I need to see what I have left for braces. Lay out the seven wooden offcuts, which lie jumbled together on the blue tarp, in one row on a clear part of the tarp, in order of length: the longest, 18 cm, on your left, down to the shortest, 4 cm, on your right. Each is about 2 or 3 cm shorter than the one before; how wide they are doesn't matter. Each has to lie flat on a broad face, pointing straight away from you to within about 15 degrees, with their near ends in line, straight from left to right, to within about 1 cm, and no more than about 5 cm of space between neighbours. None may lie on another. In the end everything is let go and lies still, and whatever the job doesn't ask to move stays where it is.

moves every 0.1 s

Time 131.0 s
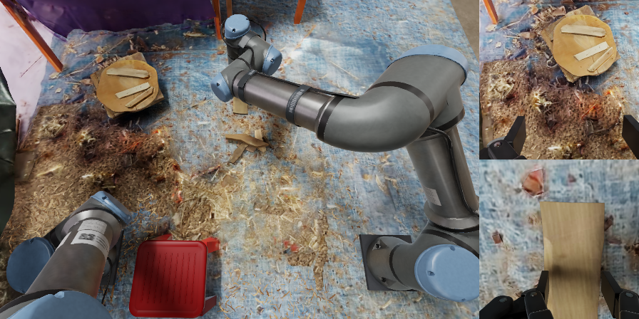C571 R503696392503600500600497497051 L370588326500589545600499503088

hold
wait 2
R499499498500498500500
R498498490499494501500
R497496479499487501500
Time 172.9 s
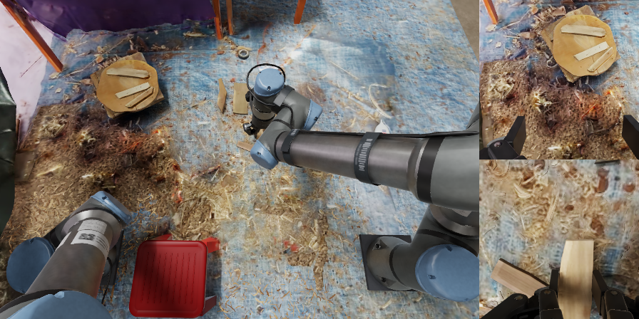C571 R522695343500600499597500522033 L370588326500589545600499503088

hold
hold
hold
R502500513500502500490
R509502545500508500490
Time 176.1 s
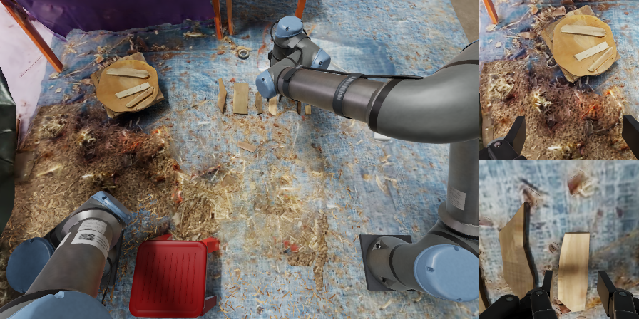C571 R538697386498599489600501495044 L370588326500589545600499503088

R499486501
R499487501
R499493501
R500498501
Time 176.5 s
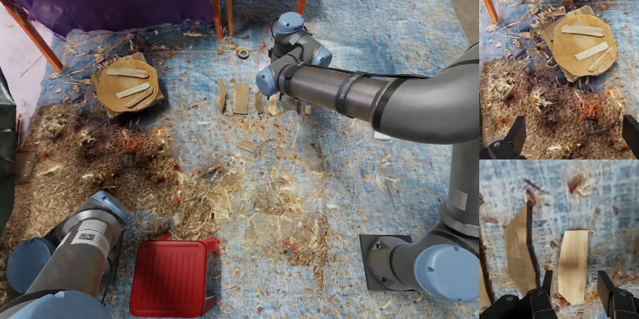C571 R538695386498599489600501495044 L370588326500589545600499503088

R500498501
hold
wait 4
R497500497500498500500
R489500488501491500500
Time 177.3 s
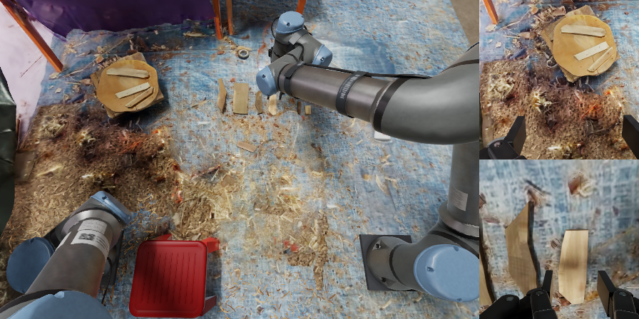C571 R537694386498599489600501497044 L370588326500589545600499503088

R478500474502481501500
R469501460503472501500
R463501449503466502500
R460500442503461501500
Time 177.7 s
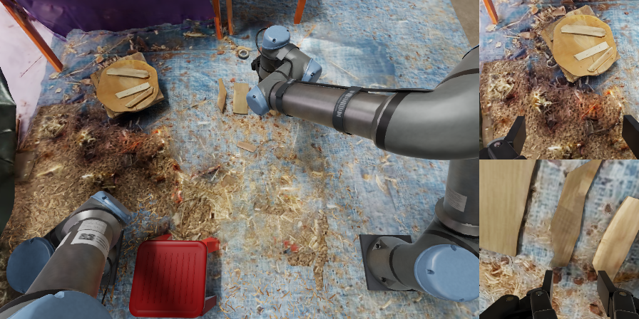C571 R526694371500600492595503532044 L370588326500589545600499503088

R462501436503457502500
R465501435504456501500
R470501435504458502500
R476501440504462501500
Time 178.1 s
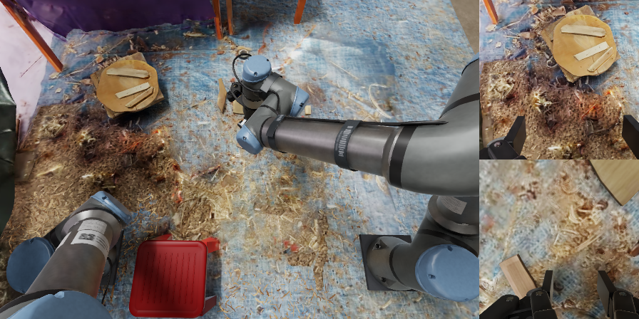C571 R514694348500600497565502576044 L370588326500589545600499503088

R482501448503467501500
R488501460502474500500
R493501475501484500500
R498501488500493500500
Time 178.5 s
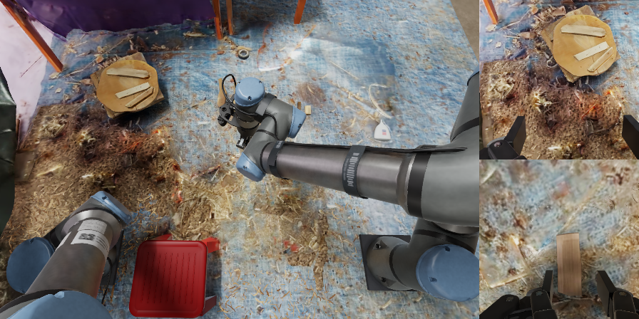C571 R510694335500600500540500592044 L370588326500589545600499503088

R500501496
hold
R501502499
R501502499
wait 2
R500509499
R499523499
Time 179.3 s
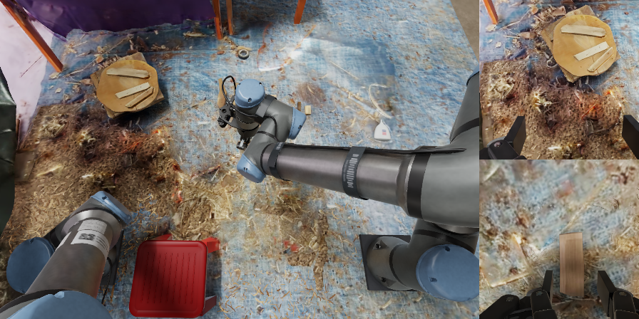C571 R509695335500600500539500592044 L370588326500589545600499503088

R499529499
R500519499
R500507500
hold
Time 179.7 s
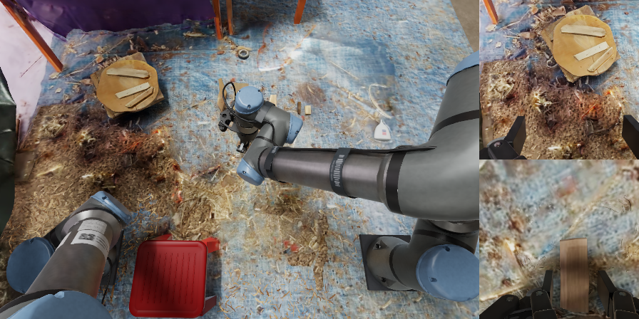C571 R509702334500600500539500592044 L370588326500589545600499503088

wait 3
R500502500
R500504500
R500505500
R500505499
R500503499500500499460
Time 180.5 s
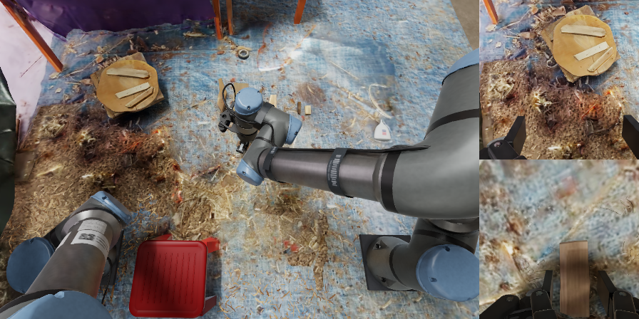C571 R509703334500600500539500592043 L370588326500589545600499503088

R501502499500500499460
R501501500500500500460
R501500501500500500471
R501500500500500500471
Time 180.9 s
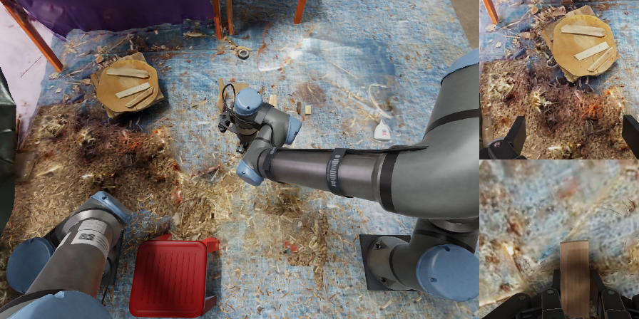C571 R509703334500600500539500592029 L370588326500589545600499503088

R501500500500500500471
R501498500
R501496500
R501490500
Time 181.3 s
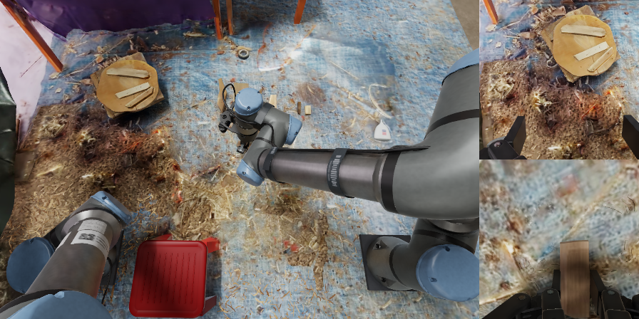C571 R509703334500600500539500592029 L370588326500589545600499503088

R500485500
R499482501
R498481501
R499483501
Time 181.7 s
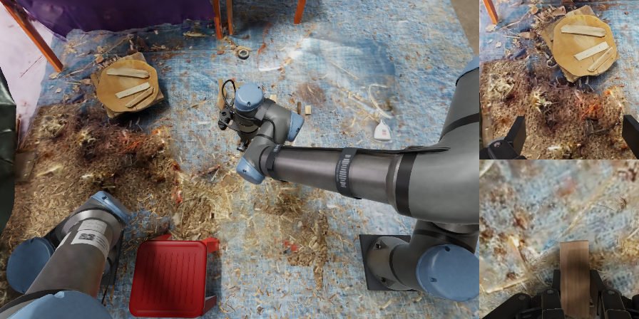C571 R510697334500600500539500592029 L370588326500589545600499503088

R499489501
R499495501
R499498501
R499498500
R499498501
hold
